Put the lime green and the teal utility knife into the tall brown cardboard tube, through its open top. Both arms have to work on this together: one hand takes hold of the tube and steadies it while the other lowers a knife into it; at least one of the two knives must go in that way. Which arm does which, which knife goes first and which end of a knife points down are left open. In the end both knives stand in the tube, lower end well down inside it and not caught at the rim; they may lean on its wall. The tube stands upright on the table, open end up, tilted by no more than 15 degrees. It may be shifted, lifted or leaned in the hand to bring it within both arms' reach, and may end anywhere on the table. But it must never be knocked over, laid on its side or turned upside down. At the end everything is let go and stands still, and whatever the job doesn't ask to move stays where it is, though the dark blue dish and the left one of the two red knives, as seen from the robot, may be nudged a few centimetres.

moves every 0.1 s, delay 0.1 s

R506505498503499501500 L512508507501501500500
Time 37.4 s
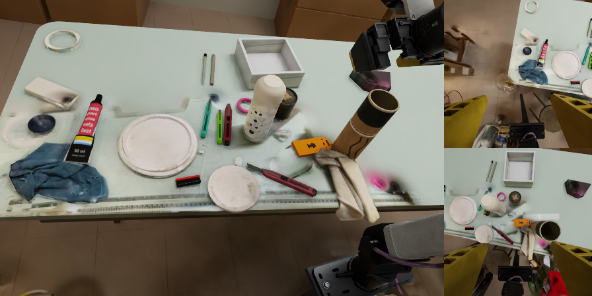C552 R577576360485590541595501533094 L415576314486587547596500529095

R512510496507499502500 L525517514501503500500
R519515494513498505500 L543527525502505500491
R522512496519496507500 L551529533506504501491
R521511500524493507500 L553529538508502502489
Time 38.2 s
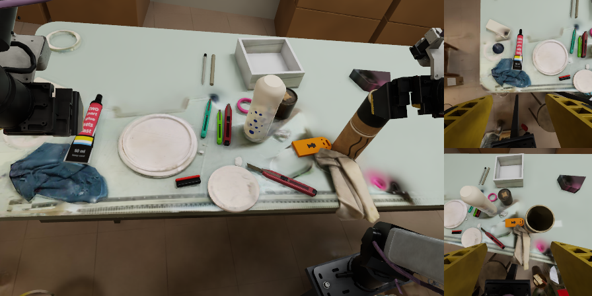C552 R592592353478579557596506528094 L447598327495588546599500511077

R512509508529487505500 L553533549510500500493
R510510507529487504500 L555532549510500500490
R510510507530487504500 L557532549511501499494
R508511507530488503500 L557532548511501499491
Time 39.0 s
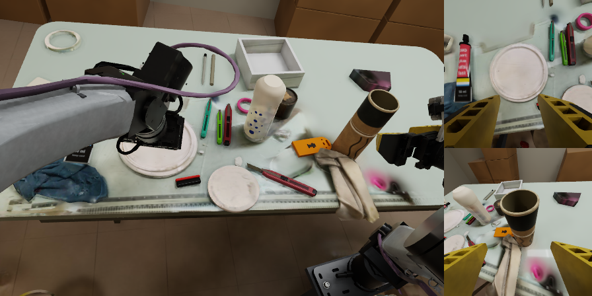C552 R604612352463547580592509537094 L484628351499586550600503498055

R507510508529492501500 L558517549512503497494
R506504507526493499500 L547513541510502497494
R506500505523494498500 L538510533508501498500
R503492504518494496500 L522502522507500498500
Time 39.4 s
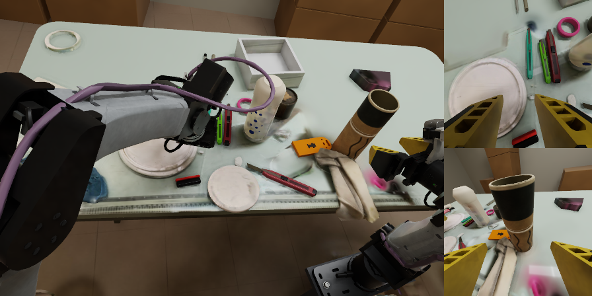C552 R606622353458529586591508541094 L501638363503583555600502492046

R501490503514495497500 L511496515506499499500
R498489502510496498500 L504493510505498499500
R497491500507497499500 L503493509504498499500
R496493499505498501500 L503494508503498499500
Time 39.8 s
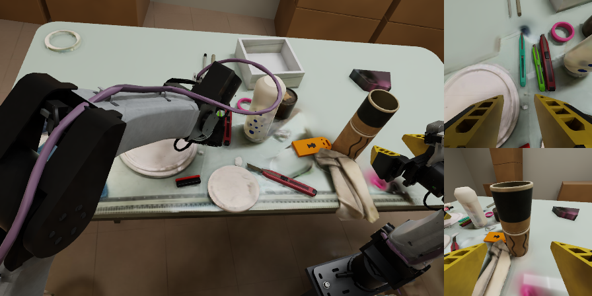C552 R608621355457522587590500544094 L505639366504582557600501491045

R496494499504498502500 L503494508503498499500
R497495499504498501500 L503495507503499500500
R498496499 L502498504
R499498499
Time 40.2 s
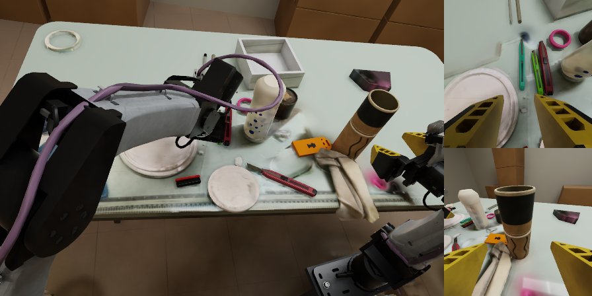C552 R607620354455519587589499546094 L505637367504580559600501492045

hold
hold
hold
hold
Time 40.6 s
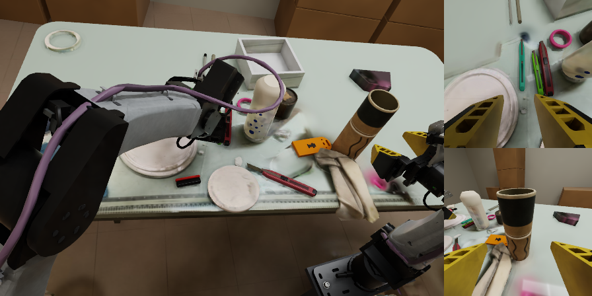C552 R607619354455518587589499546094 L505638368504580560600501492045

hold
hold
R497502505 L502504507500500500493
R495504510498501501500 L504508513500501500493
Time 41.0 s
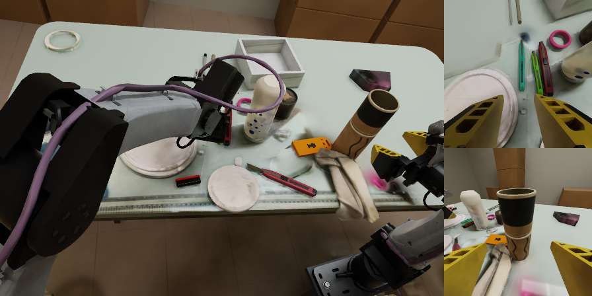C552 R607619354455518588589499546094 L505638368504580560600501492044

R493505517 L505514522500501500486
R494503523 L504517525499502500489
R501500521500503497500 L504513520499502500494
R504499523500505497500 L501513515
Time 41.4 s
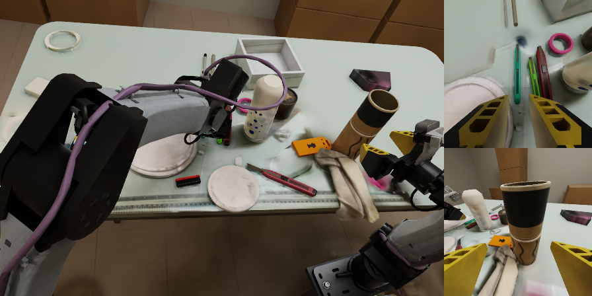C552 R601622357452518586587502549094 L509642374504580560600501492029

R505499523500505497500 L500513510
R502500520500504497500 L500514507499503499500
R504500519501505497500 L499514504499503499500
R504500517501505497500 L498511503
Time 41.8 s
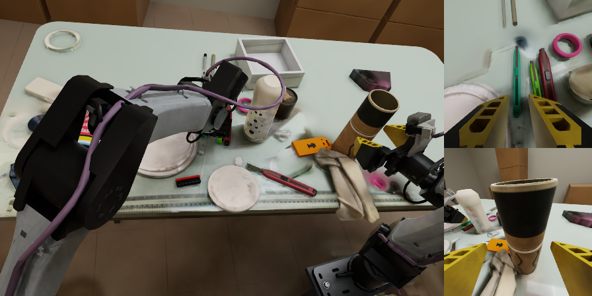C552 R600623362452519586587502549094 L509646377504580560600502492029

R503500516501505498500 L498510501
R503499515501505497500 L498513500
R504498513501504497500 L497514498498502500500
R503499513501504498500 L497516497497502500500
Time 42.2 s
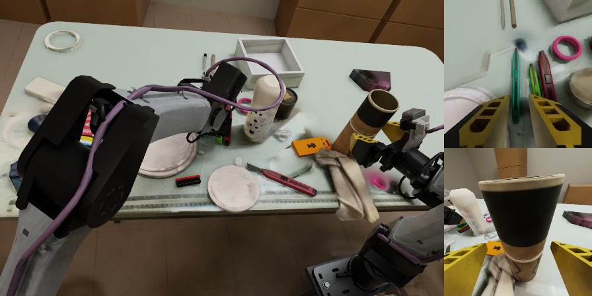C552 R599624365452519586588502548094 L510646379505579562600501492029

R503499513501504498500 L496517496497502500500
R503499512501504498500 L496516496497502500500
R504498510501504498500 L495515495496502500500
R505497508501504498500 L495513495496502500500
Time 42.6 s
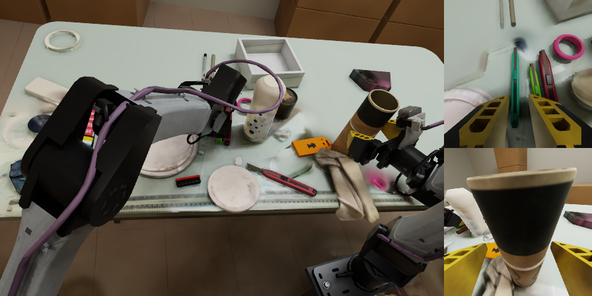C552 R598624367453519586588502548094 L510648379505578562600500491029

R505498507501504498500 L495512495496502501500
R504498506501503498500 L495512495497501501500
R504498506501503498500 L495512495497501501500
R503499505501503498500 L495510495497501500500
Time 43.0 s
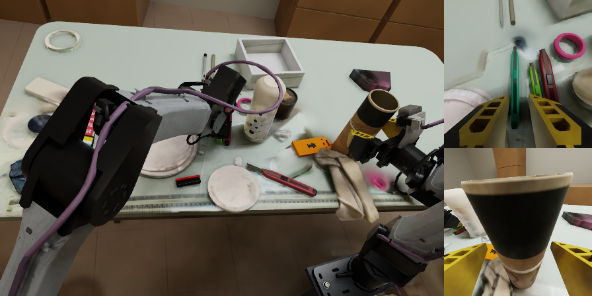C552 R599624367454519587588502547094 L510648379505579561600500491029

R503499504 L496507497
R502499502 L499503498
hold
L501501498
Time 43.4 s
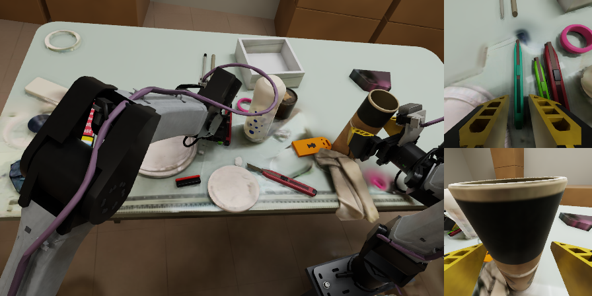C552 R599624369456519588590500545094 L508651378506580560600500491029

hold
L501501498
L500501498
hold
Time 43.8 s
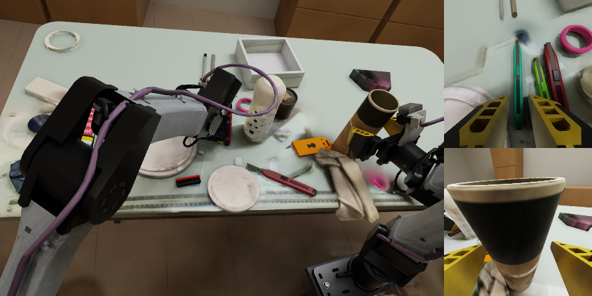C552 R600624369457519588590500544094 L509651378506580560600500490029

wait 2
R499500499500499500460 L499500499499500501472
R499500499500499500460 L500500499499500501472
R500500500500499500460 L500500499499500501488
R500500500500499500460 L499500499499500501488
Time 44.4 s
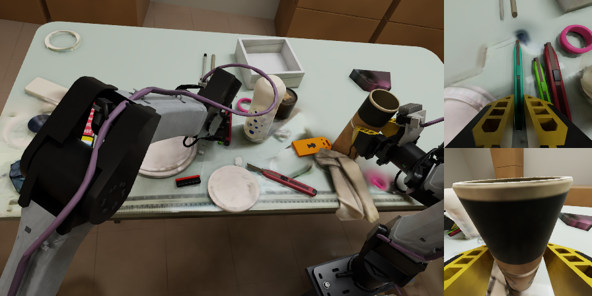C552 R599624369456519588590500544066 L508651378506580560600500490013

R500500500500499501460 L499500499499500501488
R500500500500499501460
R500493500 L498490497
R499486500 L497479494
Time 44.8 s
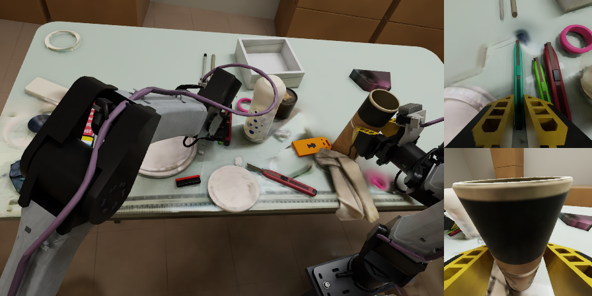C552 R599624369456519588590500545066 L508651378506580560600500490013

R496473499501497499490 L496461483493498497490
R494461499503496496490 L494444472489496492490
R487455497506491492490 L496429460484492485490
R479457494507487490490 L500418454483488478490
